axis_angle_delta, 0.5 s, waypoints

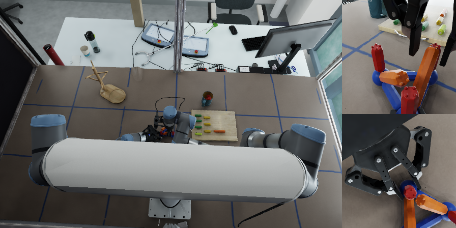R 402 30 92, 1 0 -100, 100 -2 1, 36. L 400 90 20, 39 -67 -63, -86 -50 0, 34. Camera -144 5 1489, 44 1 -90, 4 -100 1

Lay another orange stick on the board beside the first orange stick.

right position: -0.2 0.2 -1.1; rotation: -0.26 0.90 0.35 0.3; gripper: 3.6
left position: -0.1 0.2 -0.3; rotation: 0.78 0.63 0.05 0.4; gripper: 0.0
